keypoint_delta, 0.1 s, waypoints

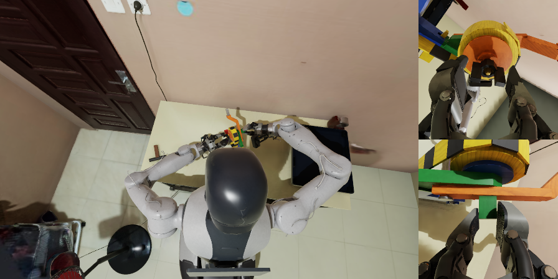R 203 1070 447, -87 47 15, -29 -73 62, 20. L 82 1084 405, 91 -3 41, -31 -70 64, 44. Camera 1227, -1 94 34, 100 1 0

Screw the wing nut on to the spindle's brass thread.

R500499501494486511505516485 L501500500514530470486471528
